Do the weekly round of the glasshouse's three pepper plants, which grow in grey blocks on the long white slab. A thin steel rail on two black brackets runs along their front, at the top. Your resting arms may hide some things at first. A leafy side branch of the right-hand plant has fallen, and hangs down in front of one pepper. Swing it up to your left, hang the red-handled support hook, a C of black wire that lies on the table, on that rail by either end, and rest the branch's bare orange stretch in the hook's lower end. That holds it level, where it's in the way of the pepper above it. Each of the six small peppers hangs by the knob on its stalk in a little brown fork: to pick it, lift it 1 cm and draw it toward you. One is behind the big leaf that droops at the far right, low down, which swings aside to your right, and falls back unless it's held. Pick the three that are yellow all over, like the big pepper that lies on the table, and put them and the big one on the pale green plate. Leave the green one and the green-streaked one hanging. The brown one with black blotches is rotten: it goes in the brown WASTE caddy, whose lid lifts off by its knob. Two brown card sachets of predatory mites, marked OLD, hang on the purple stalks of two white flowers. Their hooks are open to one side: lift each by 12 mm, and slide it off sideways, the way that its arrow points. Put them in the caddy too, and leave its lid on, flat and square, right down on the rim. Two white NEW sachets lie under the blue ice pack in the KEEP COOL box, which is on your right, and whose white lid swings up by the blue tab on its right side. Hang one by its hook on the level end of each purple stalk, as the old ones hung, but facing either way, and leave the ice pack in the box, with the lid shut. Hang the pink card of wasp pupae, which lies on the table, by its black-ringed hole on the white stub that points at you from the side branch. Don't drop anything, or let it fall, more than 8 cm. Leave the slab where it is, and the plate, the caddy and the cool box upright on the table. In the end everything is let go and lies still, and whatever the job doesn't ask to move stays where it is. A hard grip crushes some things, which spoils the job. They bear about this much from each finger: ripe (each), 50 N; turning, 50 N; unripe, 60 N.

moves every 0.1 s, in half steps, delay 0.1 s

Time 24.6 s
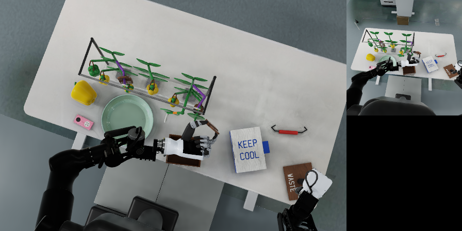C582 R623876238488598513572500570069e594781173 L534828282568479570572537441041e416818253

L509506470538512512490e503492508
L507510472538512512490e501490508
L507512470540514512490e501490508
L505512471542516513490e501490508
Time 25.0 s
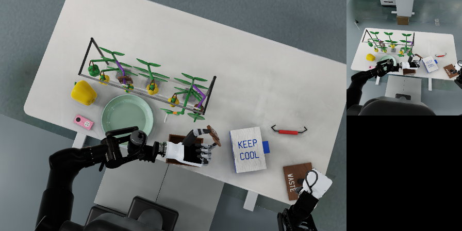C582 R623876238488598513572500570069e594781173 L535831276577468555562560448041e417817254

L503514472543516515490e501488508
L503518472545516514490e501488510
L501520472547516514490e501488510
L500520475548518511490e501488508
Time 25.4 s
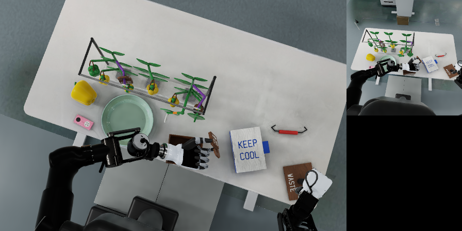C582 R623876238488598513572500570069e594781173 L536835269586462533548580465041e417815256

L497522478549518513490e501488508
L495524479549518513490e501488510
L495524480551520512490e501486510
L494526483553520512490e503486509
